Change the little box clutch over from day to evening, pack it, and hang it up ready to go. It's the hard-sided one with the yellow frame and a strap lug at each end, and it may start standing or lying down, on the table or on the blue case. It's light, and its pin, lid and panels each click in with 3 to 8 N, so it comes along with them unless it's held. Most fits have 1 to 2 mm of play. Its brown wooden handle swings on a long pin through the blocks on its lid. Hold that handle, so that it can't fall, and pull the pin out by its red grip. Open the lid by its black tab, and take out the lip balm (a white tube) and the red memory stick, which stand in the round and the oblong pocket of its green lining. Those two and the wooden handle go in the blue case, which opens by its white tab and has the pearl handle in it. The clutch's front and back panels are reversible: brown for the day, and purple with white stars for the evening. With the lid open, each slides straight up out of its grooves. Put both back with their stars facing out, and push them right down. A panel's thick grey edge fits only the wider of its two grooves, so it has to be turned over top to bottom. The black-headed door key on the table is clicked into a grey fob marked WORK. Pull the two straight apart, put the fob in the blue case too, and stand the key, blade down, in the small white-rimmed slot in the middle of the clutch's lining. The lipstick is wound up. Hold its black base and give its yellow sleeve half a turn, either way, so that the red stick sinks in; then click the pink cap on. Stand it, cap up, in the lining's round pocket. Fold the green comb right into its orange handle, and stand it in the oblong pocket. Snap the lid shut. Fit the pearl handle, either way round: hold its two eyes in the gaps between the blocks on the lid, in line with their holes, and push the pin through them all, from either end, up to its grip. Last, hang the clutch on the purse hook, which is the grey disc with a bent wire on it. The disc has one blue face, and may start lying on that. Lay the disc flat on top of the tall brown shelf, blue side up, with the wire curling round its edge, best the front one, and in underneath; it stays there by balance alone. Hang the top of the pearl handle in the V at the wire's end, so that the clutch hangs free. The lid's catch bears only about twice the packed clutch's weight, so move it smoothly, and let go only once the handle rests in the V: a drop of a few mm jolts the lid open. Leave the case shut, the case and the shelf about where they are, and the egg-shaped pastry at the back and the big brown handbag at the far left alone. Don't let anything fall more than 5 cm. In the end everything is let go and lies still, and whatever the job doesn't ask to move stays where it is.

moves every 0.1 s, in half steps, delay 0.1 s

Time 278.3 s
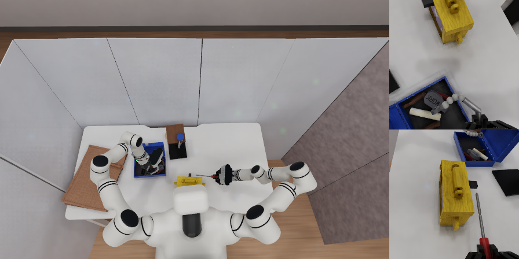C561 R538825354446581522506478597014e611715323 L446823358508599486465490407008e416718329

R529498462507492499490 L545474486496504500493
R513500484 L546478483494504499493
L556476476492504499493
L570474473490506498493
L546482485494504499493
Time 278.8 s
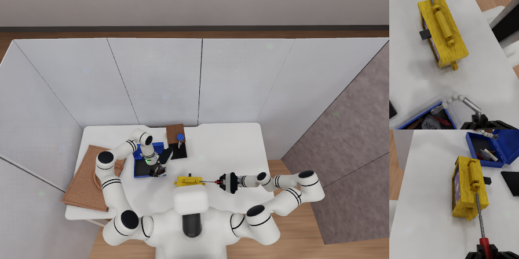C561 R543825347445580522501474597014e617716316 L459817352508597479463483409008e422716332

L546488483494504499493
L556488476492504499493
L573486470490506498493
L546490483494504499493
L546490483494504499493
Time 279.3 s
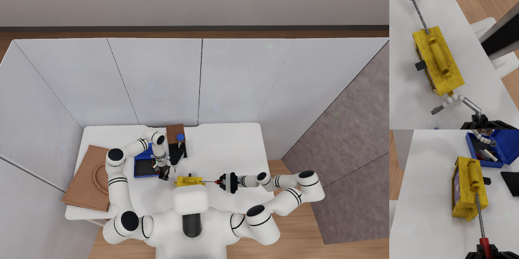C561 R543825347445580522501474597014e617715316 L472814347508596472460477411008e431716336

L556490476491502501493
L573488470490504498493
L550492480494504498493
L547492481494504499493
L553492477491502501493
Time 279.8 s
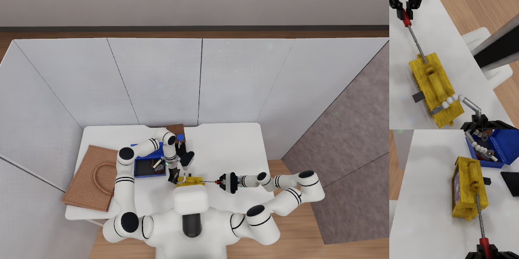C561 R542825347445580522501474596014e617715316 L484812341508593465458471414008e441717338

L558492475492504499493
L545492480494504499493
L530494487
L521504492
L518512494498500499493
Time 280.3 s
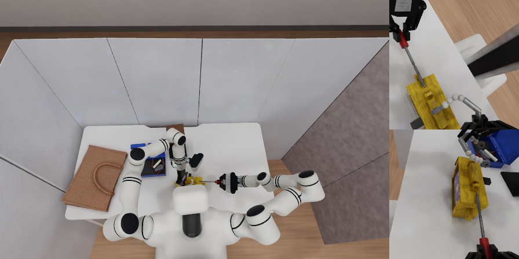C561 R542825347445580522501474596014e617715316 L495811337507591460457467416008e450719338

L518514494
L513512495498502499493
L512512497
L510510496497500501493
L511510494
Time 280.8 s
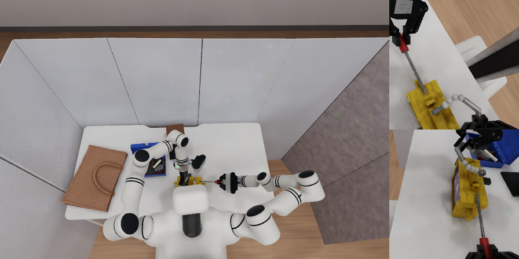C561 R542825347445580522501474596014e617715316 L498814336508591459456466417008e454722338

L511508494
L506504496
hold
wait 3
R494498499 L501504503499502497493
R487498499499500502490 L500506504499504497493
